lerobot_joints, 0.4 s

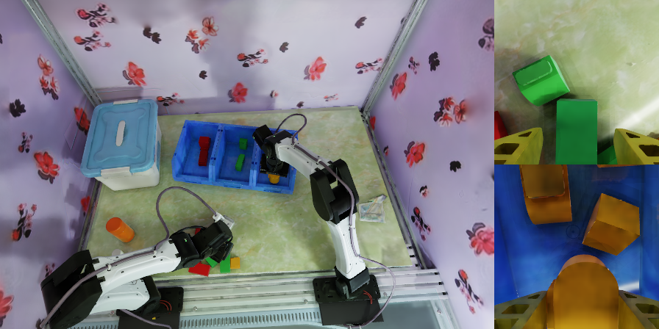R joints 27 126 102 -58 9 42, 416 -124 49, 17 -8 -98, -27 -96 3, 43. L joints -60 73 32 -23 -12 -23, 165 86 45, 39 -26 -88, -56 -83 0, 48. Camera -105 -3 953, 53 -2 -85, -6 -100 -2
{"right_j1.pos": 26.6, "right_j2.pos": 126.3, "right_j3.pos": 101.5, "right_j4.pos": -58.1, "right_j5.pos": 8.9, "right_j6.pos": 41.8, "right_grip.pos": 46, "left_j1.pos": -60.3, "left_j2.pos": 73.0, "left_j3.pos": 32.2, "left_j4.pos": -23.1, "left_j5.pos": -12.2, "left_j6.pos": -23.1, "left_grip.pos": 52}

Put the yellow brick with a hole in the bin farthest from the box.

{"right_j1.pos": 26.5, "right_j2.pos": 126.9, "right_j3.pos": 100.0, "right_j4.pos": -55.8, "right_j5.pos": 7.3, "right_j6.pos": 40.6, "right_grip.pos": 62, "left_j1.pos": -58.3, "left_j2.pos": 79.4, "left_j3.pos": 31.0, "left_j4.pos": -15.5, "left_j5.pos": -10.6, "left_j6.pos": -20.7, "left_grip.pos": 47}
